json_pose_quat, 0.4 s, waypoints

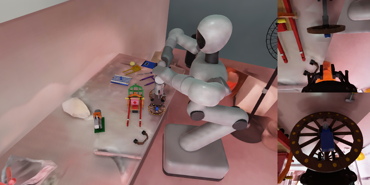R 313 -11 92, 4 50 -86, -100 -1 -5, 26. L 318 168 175, 1 1 -100, -100 0 -1, 20. Camera 349 975 1016, 8 -74 -66, -99 -11 0
{"right": {"position": [0.313, -0.011, 0.092], "rotation": [0.200, -0.691, 0.674, 0.166], "gripper": 0.026}, "left": {"position": [0.318, 0.168, 0.175], "rotation": [0.005, -0.707, 0.708, 0.000], "gripper": 0.020}}

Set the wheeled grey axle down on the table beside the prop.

{"right": {"position": [0.315, 0.005, 0.065], "rotation": [0.200, -0.691, 0.675, 0.167], "gripper": 0.025}, "left": {"rotation": [0.005, -0.707, 0.707, 0.000]}}
